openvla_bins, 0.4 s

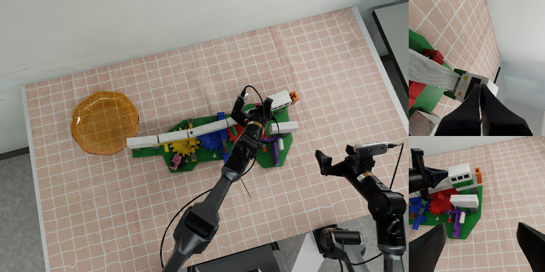R 373 47 941, -22 -49 84, 97 -14 18, 90. L 207 -103 1083, 41 -60 69, 24 -66 -71, 0. Camera 1180, 0 -26 -97

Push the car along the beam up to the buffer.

128 128 128 128 128 128 227 134 125 127 133 131 128 0
